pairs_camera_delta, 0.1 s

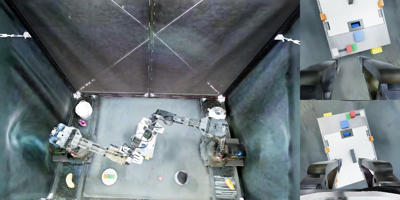R -9 220 1146, -26 64 73, -88 -47 9, 35. L -93 339 1100, 22 13 97, 89 38 -25, 29. Camera 1251, 2 -45 -89

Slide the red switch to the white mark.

R: position x=-6 y=-2 z=-3 rotation rx=-2.4 ry=-2.5 rz=-4.9 grip=-1 | L: position x=+7 y=-7 z=-2 rotation rx=+3.5 ry=-1.9 rz=-5.1 grip=-1
